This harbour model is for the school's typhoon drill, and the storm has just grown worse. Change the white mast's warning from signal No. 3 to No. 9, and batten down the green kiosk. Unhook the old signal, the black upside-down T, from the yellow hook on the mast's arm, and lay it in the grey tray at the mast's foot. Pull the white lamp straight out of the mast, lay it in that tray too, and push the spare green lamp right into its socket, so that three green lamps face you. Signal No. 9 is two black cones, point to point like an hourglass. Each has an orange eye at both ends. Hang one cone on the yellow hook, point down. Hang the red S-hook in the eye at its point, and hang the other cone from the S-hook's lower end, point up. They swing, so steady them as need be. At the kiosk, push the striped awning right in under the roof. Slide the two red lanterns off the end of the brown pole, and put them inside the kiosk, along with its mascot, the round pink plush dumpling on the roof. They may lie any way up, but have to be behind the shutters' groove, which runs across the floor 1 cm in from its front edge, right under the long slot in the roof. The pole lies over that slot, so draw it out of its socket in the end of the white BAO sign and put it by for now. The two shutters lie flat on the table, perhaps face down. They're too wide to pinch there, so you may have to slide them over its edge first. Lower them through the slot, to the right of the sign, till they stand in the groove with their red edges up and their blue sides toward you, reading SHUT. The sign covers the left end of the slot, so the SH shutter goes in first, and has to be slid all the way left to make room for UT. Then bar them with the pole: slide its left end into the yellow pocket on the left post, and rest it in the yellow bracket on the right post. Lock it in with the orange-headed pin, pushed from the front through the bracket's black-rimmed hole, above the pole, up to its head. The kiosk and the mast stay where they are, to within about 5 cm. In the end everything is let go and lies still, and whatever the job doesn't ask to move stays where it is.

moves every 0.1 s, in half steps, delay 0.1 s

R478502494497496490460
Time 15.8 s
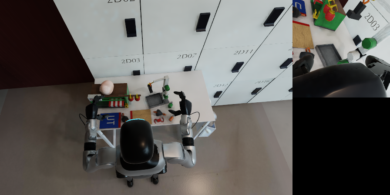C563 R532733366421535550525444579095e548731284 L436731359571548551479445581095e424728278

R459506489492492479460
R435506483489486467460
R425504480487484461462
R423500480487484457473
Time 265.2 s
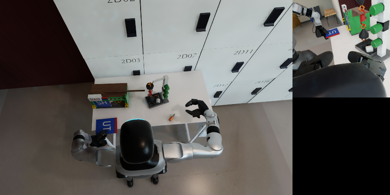C563 R553735355403522504509524597027e569699292 L431770330581500559500600499006e414715292

L498502496
L500502496
L500502496
hold
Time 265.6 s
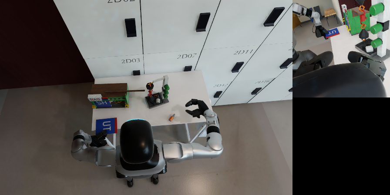C563 R553735355403522504509524597027e569699292 L431770330580501559500600499004e414715292

hold
hold
hold
R470498496500500504505 L499492492
R441496491500500506505 L499484486
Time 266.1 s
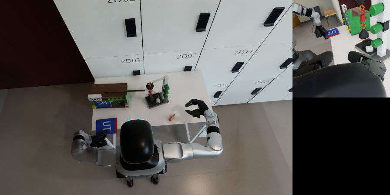C563 R552735354403523504510524597027e570698292 L430770329581501559499600498004e414714290

R442494493499500508505 L503484490
R438490495501500510505 L506482498510498495500
R432492492499500510505 L506478504519494492500
R421492485499498512505 L502476504523492492500
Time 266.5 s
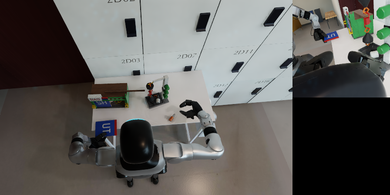C563 R541735353402518504508525596027e570697290 L430769326580501560500600499004e412713286

R419492485499500512505 L505472506527490490500
R417492483499500512505 L507468507531488490500e502506454
R417494483499500512505 L507466507533486489500e504508450
R415496481497498512505 L507464515537488491500
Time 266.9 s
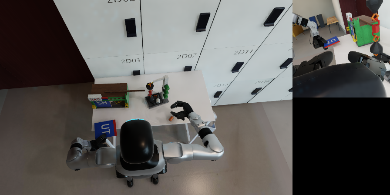C563 R527733351401512504507525597027e570699290 L431766323575488565505599511004e412713279

R413496479497498512505 L507464517537488493500
R416496477495498512505 L511466513535488491500
R416496477495498512505 L513468513535488491500
R416496475495496512505 L515466517537486489500
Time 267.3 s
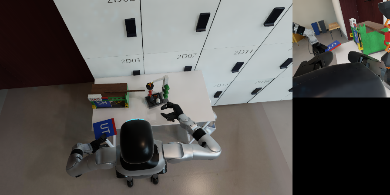C563 R513732349400506504506526596028e568705292 L433762324570475567507596529004e413714272

R416498475495496512505 L515468515535486489500e521522470
R416498473495496512505 L515470515535486489500e525526470
R414496473495496514505 L515470515535488493500
R416496471495496514505 L513470515535488495500
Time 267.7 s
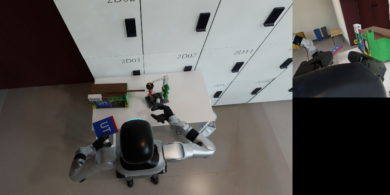C563 R498731346400498504503527596028e564713295 L435758325562459567509588546004e417717267

R416496473495496512505 L517470515535488493500
R416494473495494510505 L521470518535488493500
R416494475497494510505 L521470516533488493500
R416494475497494510505e438550521 L523468518533488493500
